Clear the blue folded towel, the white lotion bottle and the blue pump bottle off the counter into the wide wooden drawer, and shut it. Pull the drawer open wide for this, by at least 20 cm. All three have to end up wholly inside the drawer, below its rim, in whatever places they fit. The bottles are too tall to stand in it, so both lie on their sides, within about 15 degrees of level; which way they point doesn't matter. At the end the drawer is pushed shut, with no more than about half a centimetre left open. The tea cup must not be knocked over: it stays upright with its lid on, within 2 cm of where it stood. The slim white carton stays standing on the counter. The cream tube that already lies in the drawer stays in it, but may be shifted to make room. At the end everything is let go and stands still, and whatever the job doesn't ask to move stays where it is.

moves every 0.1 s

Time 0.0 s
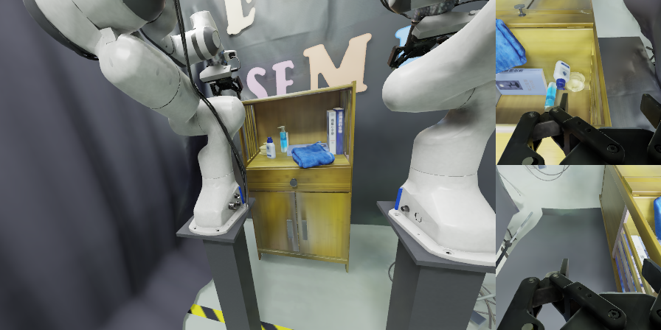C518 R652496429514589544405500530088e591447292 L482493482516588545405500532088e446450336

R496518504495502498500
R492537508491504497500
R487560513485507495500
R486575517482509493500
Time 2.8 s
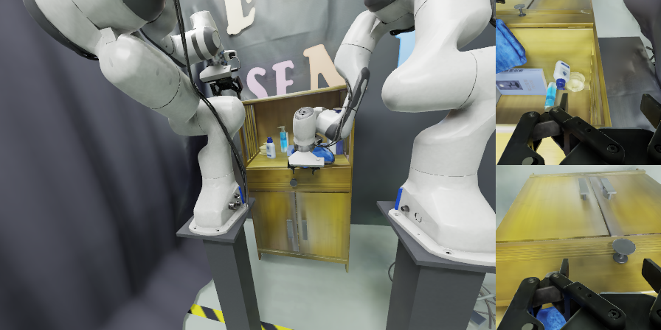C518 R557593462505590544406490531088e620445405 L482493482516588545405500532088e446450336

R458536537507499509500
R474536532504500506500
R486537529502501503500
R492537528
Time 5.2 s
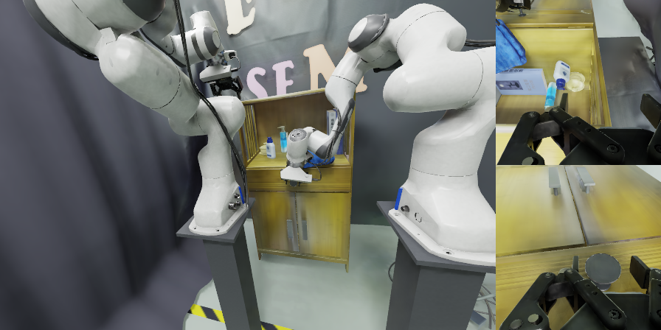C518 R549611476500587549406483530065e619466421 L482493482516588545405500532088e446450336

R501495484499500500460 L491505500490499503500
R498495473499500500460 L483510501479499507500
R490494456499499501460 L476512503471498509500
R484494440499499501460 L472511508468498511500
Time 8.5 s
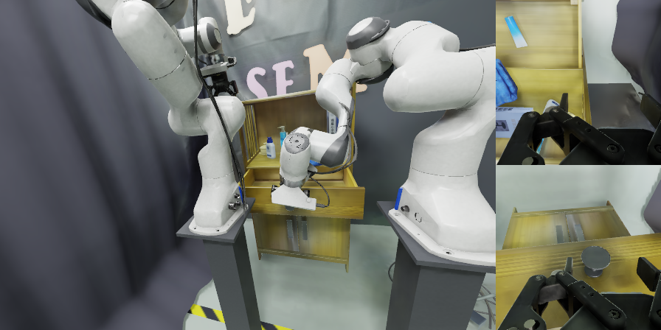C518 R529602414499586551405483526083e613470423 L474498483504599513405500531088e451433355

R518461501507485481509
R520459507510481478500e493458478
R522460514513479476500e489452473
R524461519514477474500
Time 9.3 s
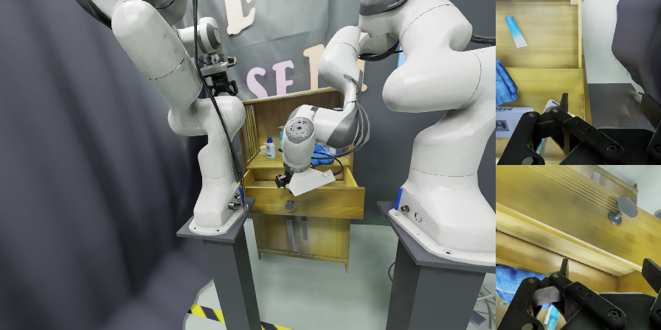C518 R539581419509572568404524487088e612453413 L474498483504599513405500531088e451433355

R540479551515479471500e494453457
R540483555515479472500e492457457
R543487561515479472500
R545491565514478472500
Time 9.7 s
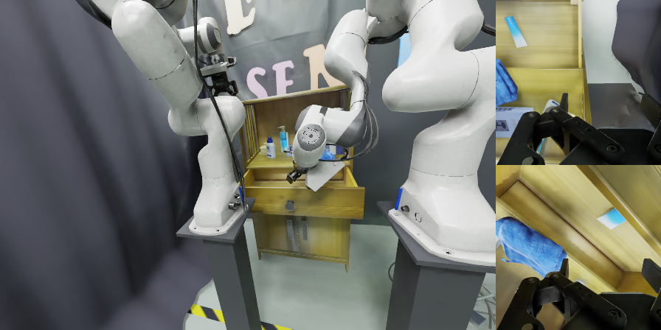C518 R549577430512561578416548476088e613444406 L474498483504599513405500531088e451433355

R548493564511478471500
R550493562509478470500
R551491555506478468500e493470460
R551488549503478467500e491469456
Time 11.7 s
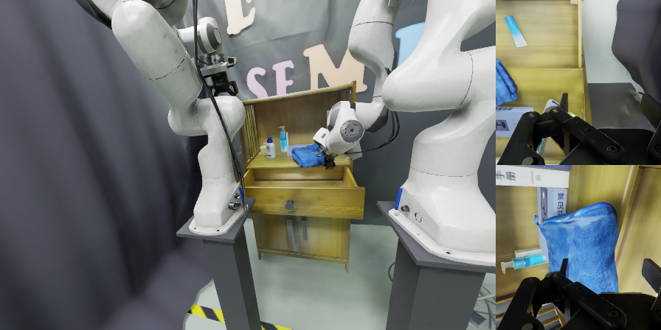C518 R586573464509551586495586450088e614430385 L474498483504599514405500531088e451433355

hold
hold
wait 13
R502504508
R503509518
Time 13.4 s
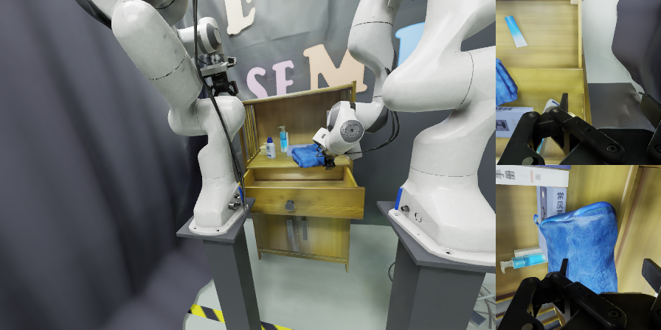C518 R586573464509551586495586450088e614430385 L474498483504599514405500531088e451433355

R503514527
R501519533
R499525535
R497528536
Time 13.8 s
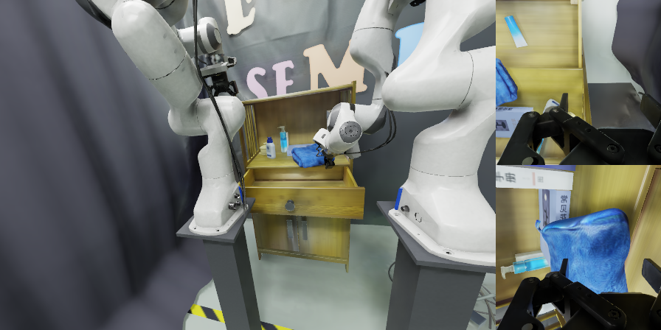C518 R589575472509550586495587450088e618433390 L474498483504599514405500531088e451433355

R496528532
R495526528e513529537
R494521520e508522529
R493515513
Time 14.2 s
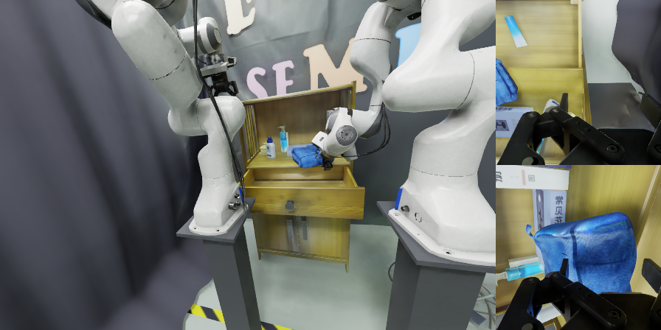C518 R589580477509551586494586449088e622438396 L474498483504599514405500531088e451433355

R493510509
R494507507
R495507506
R496507506
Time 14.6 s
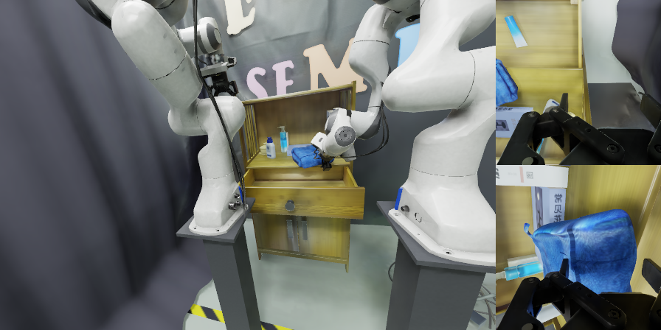C518 R588581479509551586495586449088e622439398 L474498483504599514405500531088e451433355

R496507505
R497506504
R498504502
R499502501
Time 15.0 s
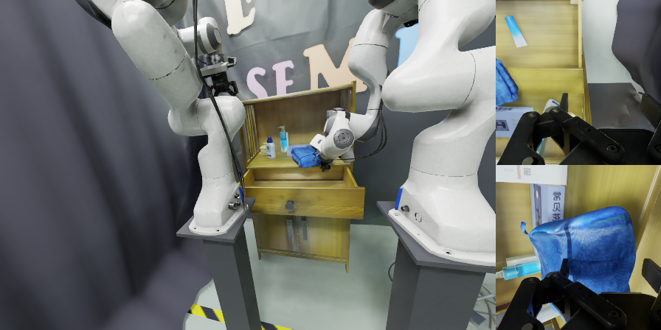C518 R588582480509550586495586450088e623441400 L474498483504599514405500531088e451433355

hold
hold
hold
hold
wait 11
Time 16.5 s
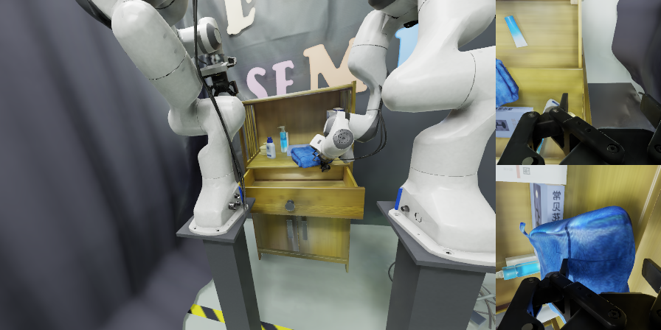C518 R588582480509550586495586450088e623441400 L474498483504599514405500531088e451433355

R500499498500500500460
R500499498500500500460
R500499498500501500460
R500502497499501501460
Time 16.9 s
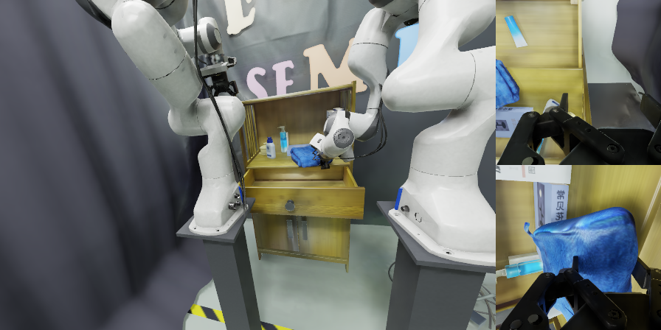C518 R588581480508549587496587451060e622440399 L474498483504599514405500531088e451433355

R500505497499501501460
R501507498499502501460
R501508498499502502460
R501508498499502502460
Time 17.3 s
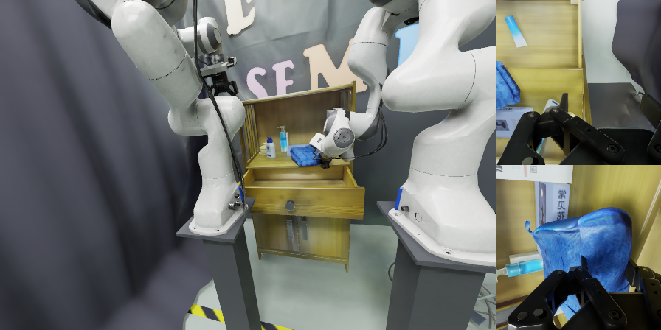C518 R587580480508549587497587451046e622440399 L474498483504599514405500531088e451433355

R501508498499502502460
R501507498
R501507499
R501507499
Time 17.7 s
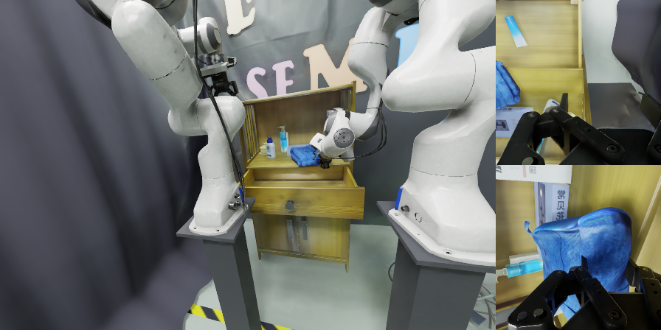C518 R587581480508549587496587451046e622440399 L474498483504599514405500531088e451433355

R501507499
R500497497
R500487496498503501490
R499477492497505501490
R498466489497507501490
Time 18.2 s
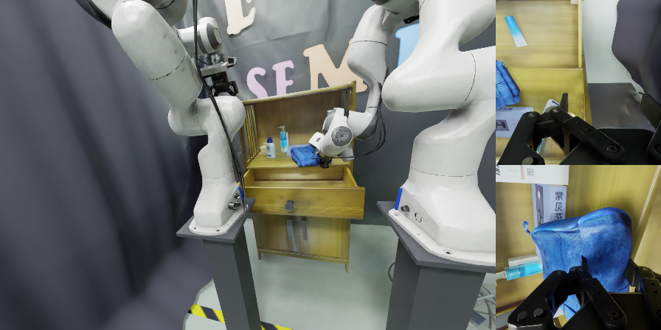C518 R587580479510552585493585449046e620438397 L474498483504599514405500531088e451433355

R498455485497510501490
R499447482497512500490
R500445479497514500490
R501446477497516499490
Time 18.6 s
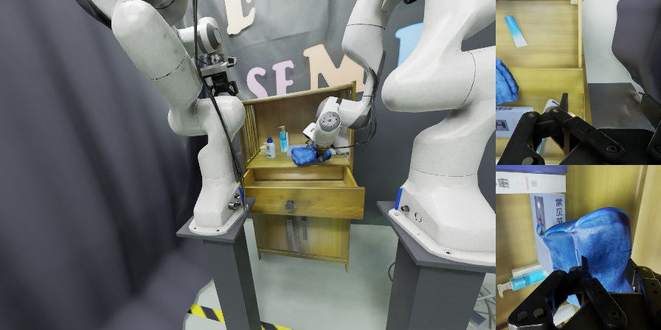C518 R584571474519559578481581444046e613430386 L474498483504599514405500531088e451433355

R503451477497516498490
R503456477497516498490
R503461479498517498490
R503464481498517498490
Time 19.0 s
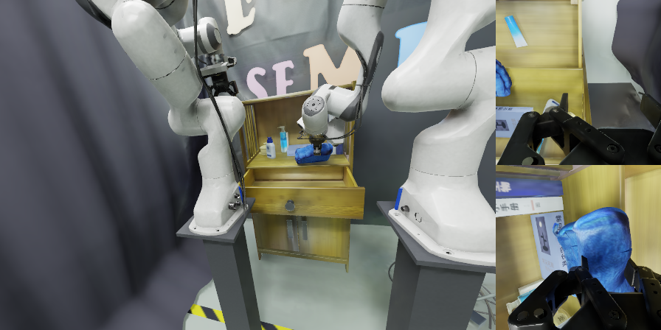C518 R582562466532565569468576443045e604425371 L474498483504599514405500531088e451433355

R503468482499518499490
R503471482499519499490
R503473482499521500490
R503475482498523500490
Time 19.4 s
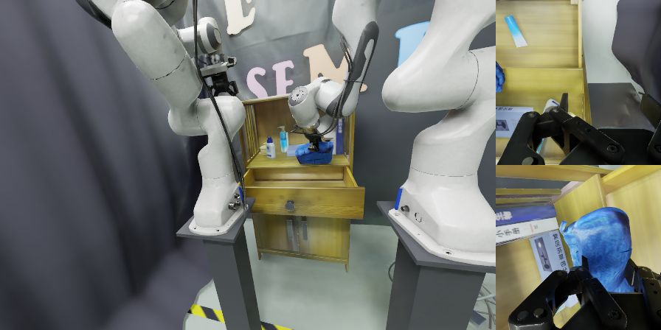C518 R580558461541570559455572447045e599423363 L474498483504599514405500531088e451433355

R504476482498527499490
R503477483498530500490
R502480484498533500490
R501483484497534501490
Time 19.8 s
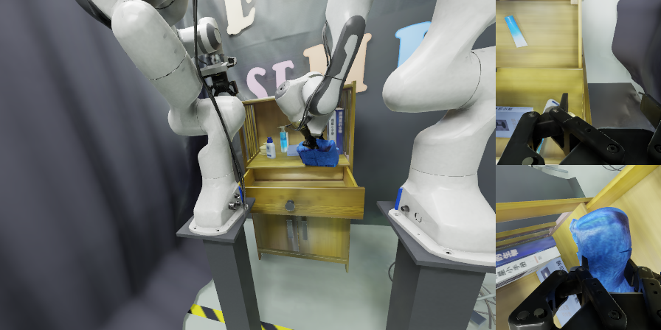C518 R580554453555574539436567463045e597423360 L474498483504599514405500531088e451433355

R499488484497535502490
R497493484497536504490
R496497483497537505490
R496499483496538505490
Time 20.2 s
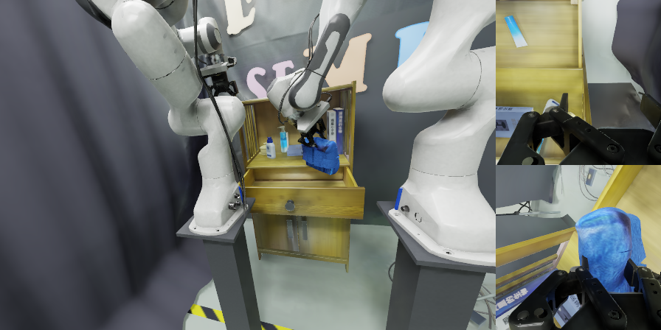C518 R579552449560577520424563483044e599424365 L474498483504599514405500531088e451433355

R497501483496538505490
R498503483496538505490
R500507485497536504490
R502509486497533504490
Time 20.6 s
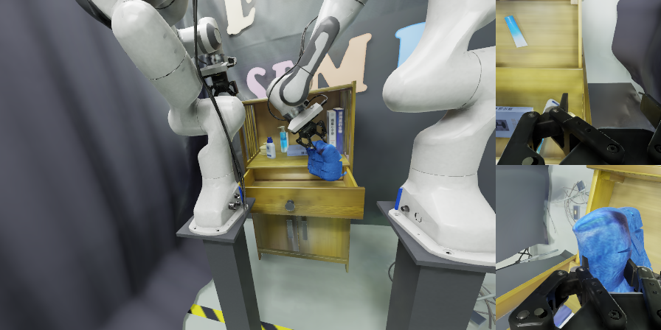C518 R578556443556583494418556513044e602426375 L474498483504599514405500531088e451433355

R506516489498527503490
R509521491498522502490
R515534492499517501490
R518547492500514502490e512514532
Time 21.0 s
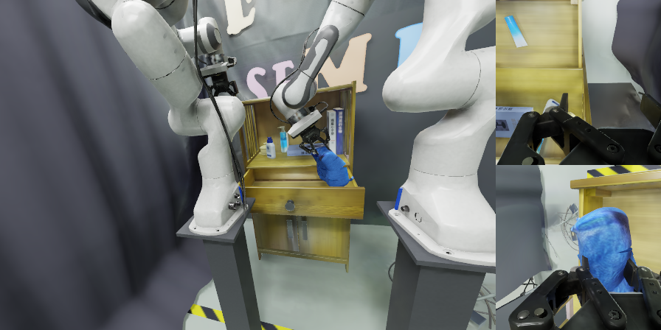C518 R580564440550585481420553529044e606429383 L474498483504599514405500531088e451433355

R518552494500509501490e511517535
R517552495501505499490
R503551500501503498490
R490551505
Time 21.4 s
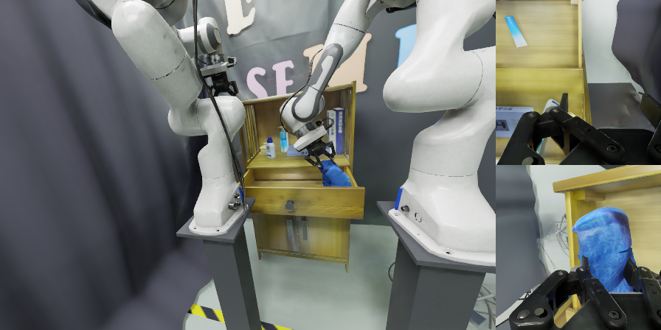C518 R584578438547586478421552533043e609434392 L474498483504599514405500531088e451433355

R474555512
R462560518501500499490
R460564519501501500490
R465567518
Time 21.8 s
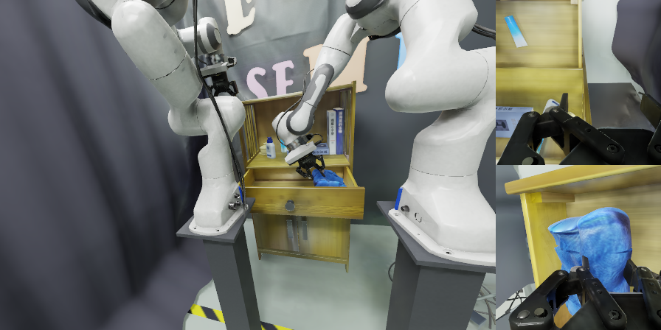C518 R572595441546587481420550533043e606447407 L474498483504599514405500531088e451433355

R476556516500502500490
R483543514e485539528
R490524513e489523515
R494510513
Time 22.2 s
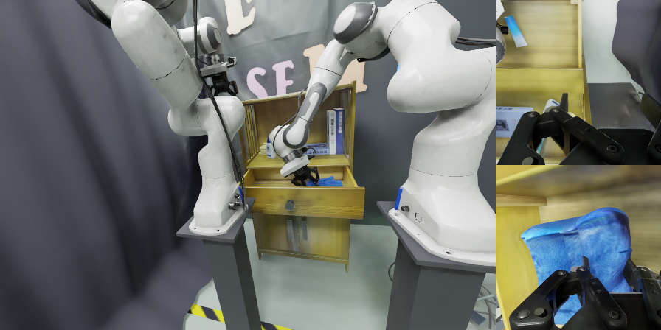C518 R568608443546586479420550534043e603458416 L474498483504599514405500531088e451433355

R496503512
R498502510
R498502509
R499502507
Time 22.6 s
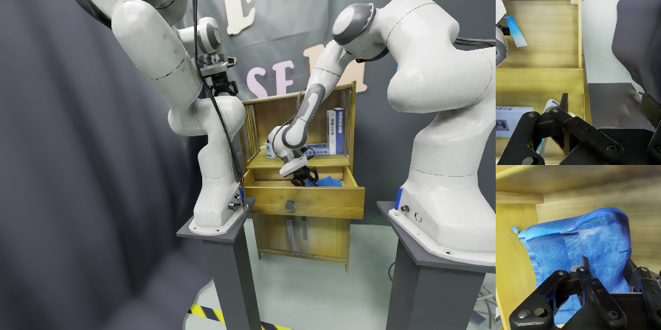C518 R567608444546587479421550534043e602458416 L474498483504599514405500531088e451433355

R499502506
R499502504
R500502503
R500501503
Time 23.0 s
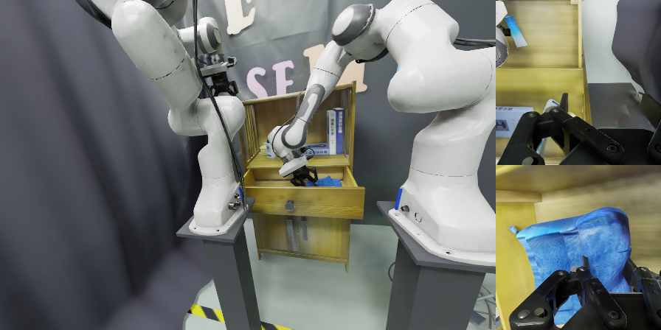C518 R567608445545587479421550535043e602459417 L474498483504599514405500531088e451433355

R500501502
R500501502
hold
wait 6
R501500500500500500540
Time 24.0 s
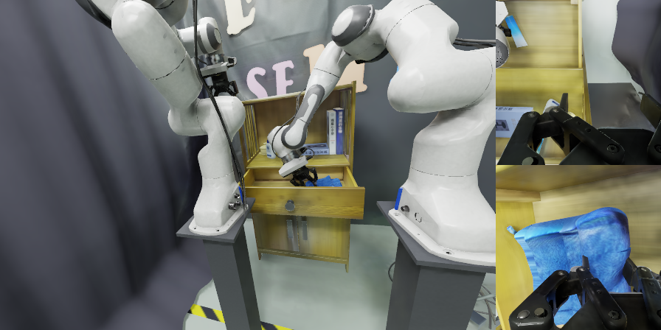C518 R567608445545587480421550535043e601459417 L474498483504599514405500531088e451433355

R501500500500500500540
R496485502501499501540
R491469502502498502533
R489443507506492507523
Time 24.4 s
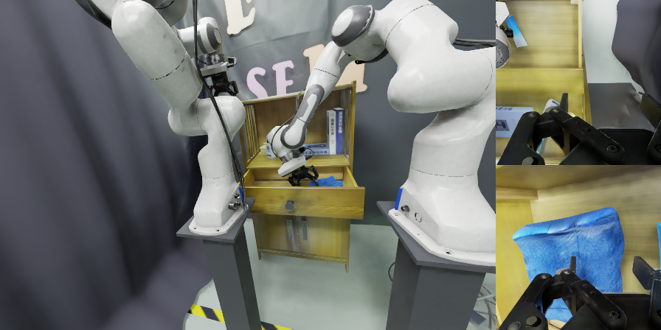C518 R564607447544588481419548535075e602457416 L474498483504599514405500531088e451433355

R490420511510487511513
R501406511515481515500
R514401507518477516500e515406394
R524409501519476515500e505412381
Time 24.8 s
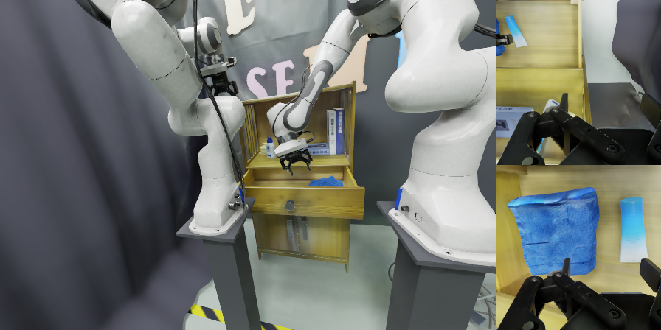C518 R556585456528596501407526527084e606442402 L474498483504599514405500531088e451433355

R530418496520476514500
R528430496519477513500
R526440498519478512500
R521452502519479512500
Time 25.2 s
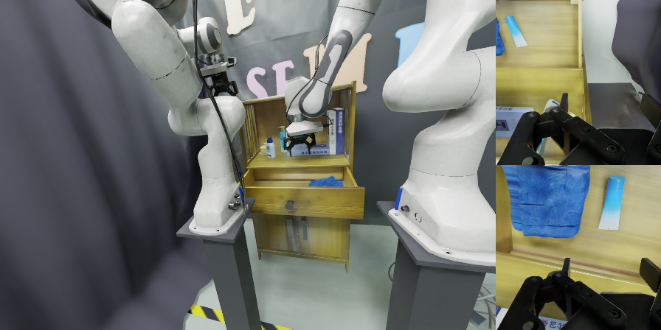C518 R557565461504597523400502508084e606427377 L474498483504599514405500531088e451433355

R517461506520480512500
R512472510518482512500
R509480514517483512500
R503487522516484510500
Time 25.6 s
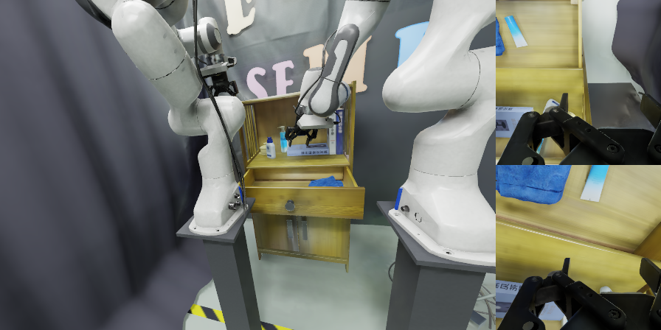C518 R556555467483590541402487488084e604424369 L474498483504599514405500531088e451433355

R496492528515484509500
R488498539515484507500
R482503548516485506500
R477507564517486503500
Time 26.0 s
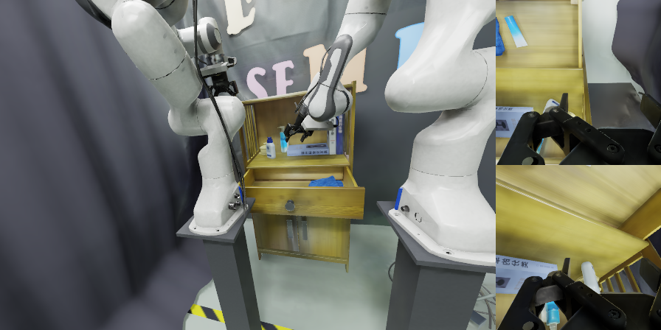C518 R553552476470581550406481473084e606426377 L474498483504599514405500531088e451433355

R475510576518487500500
R473513585518489498500
R471514589519490496500
R470515591519492496500
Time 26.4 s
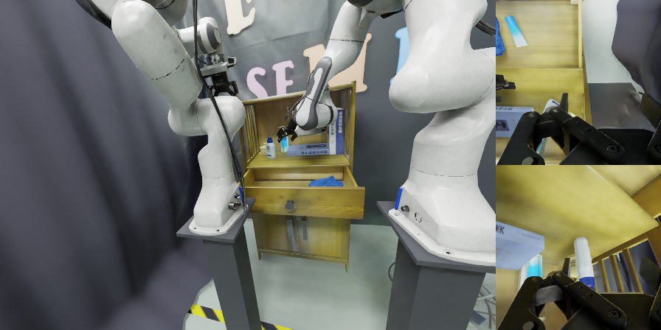C518 R545555501463571560410488458084e602438397 L474498483504599514405500531088e451433355

R469515592519492496500
R472517582516494496500
R476517574513496497500
R484510551509498498500
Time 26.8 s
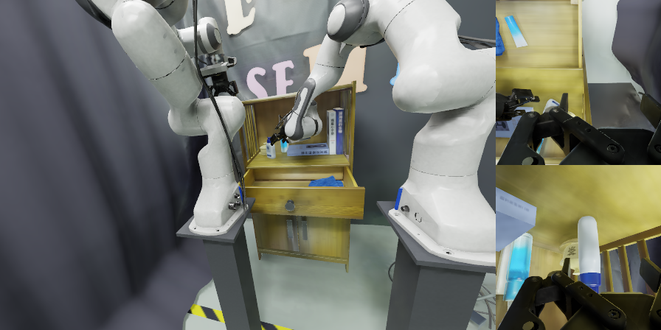C518 R536562522461565566413496452084e596453411 L474498483504599514405500531088e451433355

R491502533507499499500
R497495519505500499500
R501490511504500499500
R503488508504501500500
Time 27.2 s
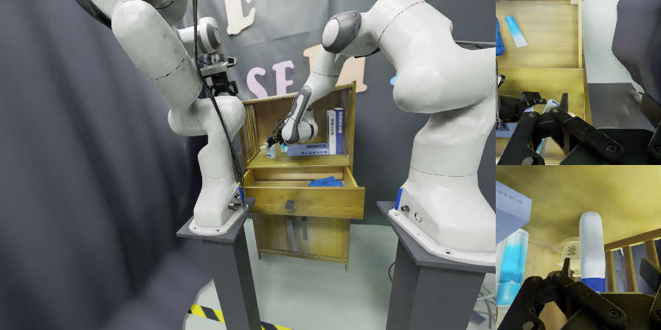C518 R534564527461563567413498451084e594458415 L474498483504599514405500531088e451433355

R504488506503501500500
R503491504
R502494501
R501495499
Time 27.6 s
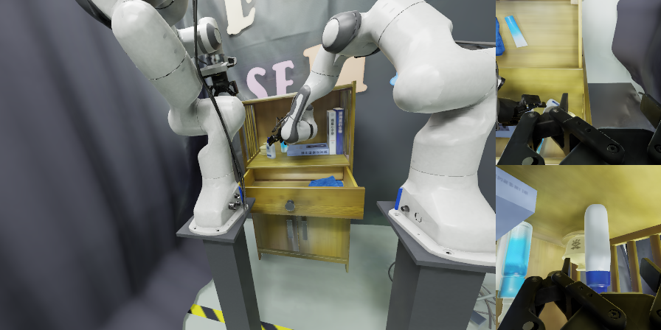C518 R535562529461561569413500451084e594458415 L474498483504599514405500531088e451433355

R500497498
R500497497
R500498497
R501499497
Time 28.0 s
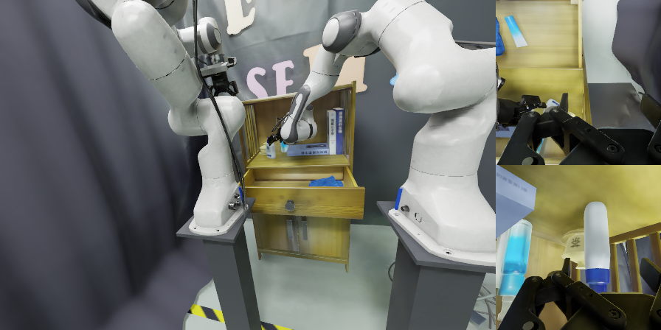C518 R535561529461561569413499451084e594458415 L474498483504599514405500531088e451433355

R501500497
R502501497
R502501497
R502501497
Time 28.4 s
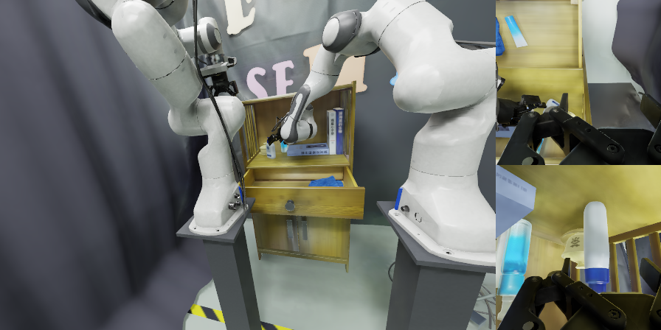C518 R535561528461561569413499451084e594458415 L474498483504599514405500531088e451433355

R502501498
hold
hold
hold
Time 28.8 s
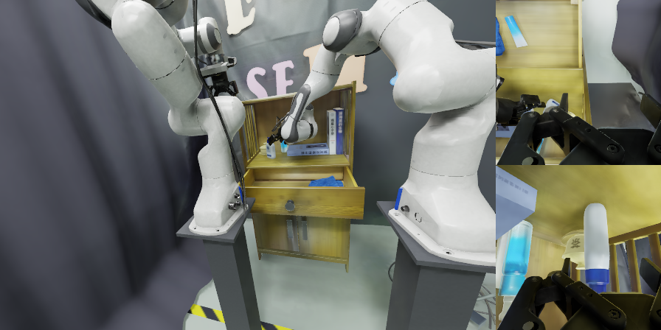C518 R535561528461561569413499451084e594458415 L474498483504599514405500531088e451433355

hold
hold
hold
R496506507501499500484
R494513514502499501484
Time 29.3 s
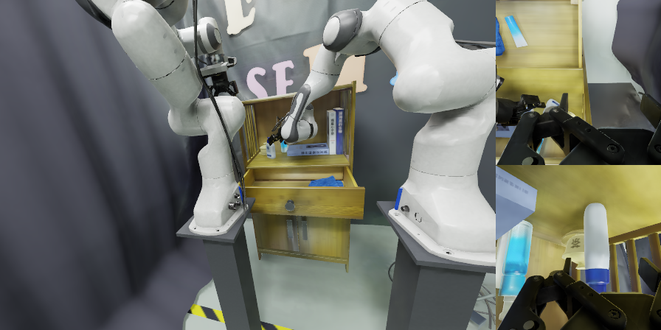C518 R535561528461561569413499451076e595458415 L474498483504599514405500531088e451433355

R490519522503499501487
R486525529504498502500
R483527533504498502500
R481528535504498502500
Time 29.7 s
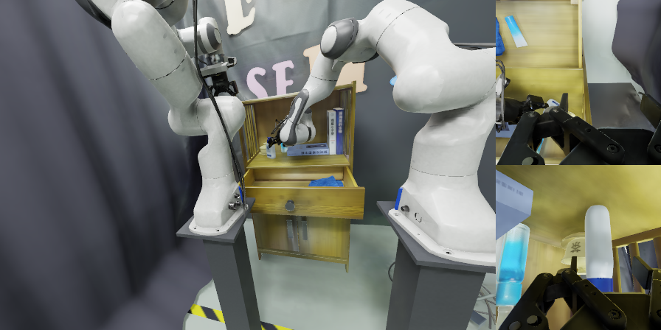C518 R533566532460560569413499451068e594463418 L474498483504599514405500531088e451433355

R483524533504498501500
R484521530503498501500
R487515523503499500500
R489511517
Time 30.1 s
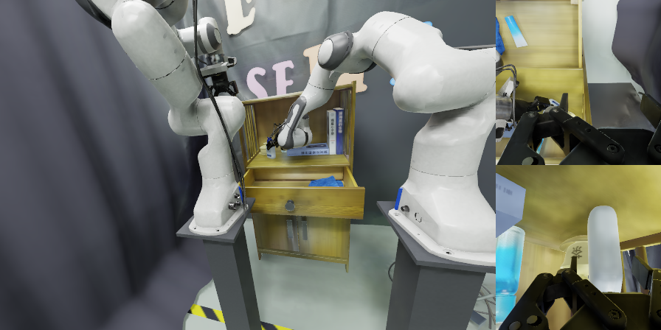C518 R531570537460559570413499451068e593470421 L474498483504599514405500531088e451433355

R491508513
R492507510
R494507509
R495506508
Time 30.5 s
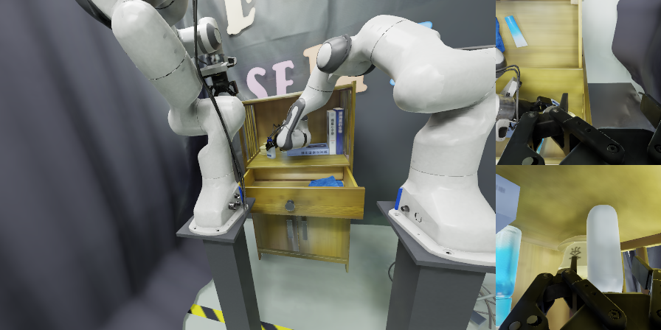C518 R530571539460559570413499451068e592473422 L474498483504599514405500531088e451433355

R497504507
R498501505
R500499503
R500498501
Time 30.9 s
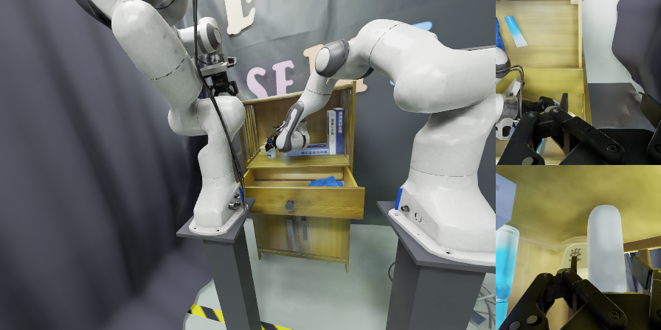C518 R529572541460558571413501450068e591475423 L474498483504599514405500531088e451433355

R501498499
R501498498
R501499498
R501499498
R501499498
R501499498
R501499498
R501499498
R501499498
R501499498
R501499498
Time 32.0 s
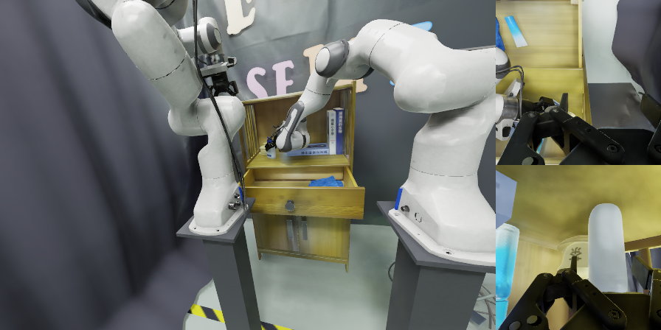C518 R529572541459558571413501450068e591475423 L474498483504599514405500531088e451433355

R501499498
R501499498
R501499498
R501499498
R501498498
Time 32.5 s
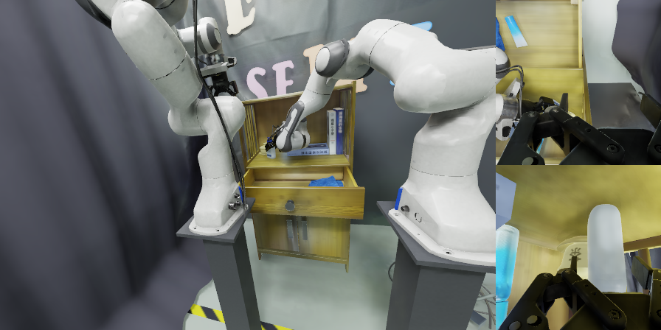C518 R529572541459558571413500450068e591475423 L474498483504599514405500531088e451433355

R501499499500500500460
R501499500500500500460
R500500500500500500460
R500500500500500500460
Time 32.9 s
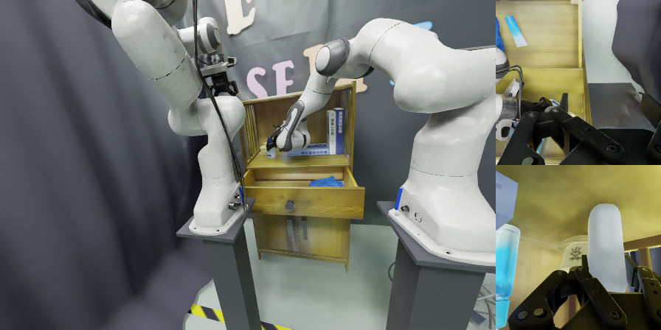C518 R529572540460558571413500450042e591474423 L474498483504599514405500531088e451433355

R499500500500500501460
R499500500500500501461
R499500500500500500461
R499500500500500500462
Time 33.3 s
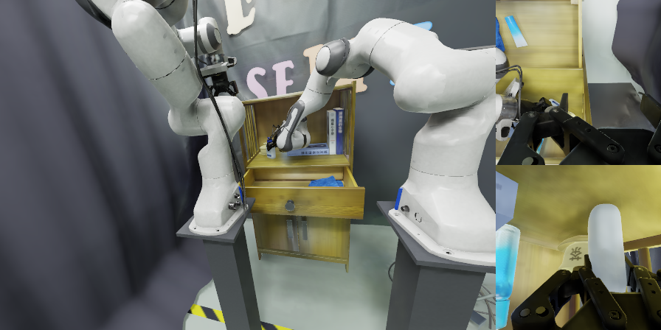C518 R529572540459558571413500450039e591474423 L474498483504599514405500531088e451433355

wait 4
R497493496499500501490
R495486491497501502490
R489481481494504503490
R486477473491506504490
R478476458485510505490
